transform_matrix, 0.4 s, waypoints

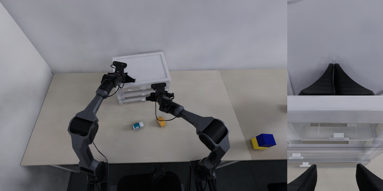R 406 -62 178, 72 8 -69, 12 -99 1, 51. L 498 132 244, 67 -23 -70, -32 -95 0, 0. Camera -113 30 1018, 52 -1 -85, -2 -100 -1
right matrix: 0.687 0.120 0.717 0.406 0.088 -0.993 0.082 -0.062 0.722 0.007 -0.692 0.178; gripper: 0.051
left matrix: 0.667 -0.318 0.673 0.498 -0.222 -0.948 -0.228 0.132 0.711 0.003 -0.703 0.244; gripper: 0.000

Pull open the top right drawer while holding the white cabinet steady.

right matrix: 0.687 0.112 0.718 0.414 0.085 -0.994 0.073 -0.062 0.721 0.010 -0.692 0.179; gripper: 0.052
left matrix: 0.685 -0.318 0.655 0.497 -0.232 -0.948 -0.217 0.133 0.690 -0.003 -0.724 0.237
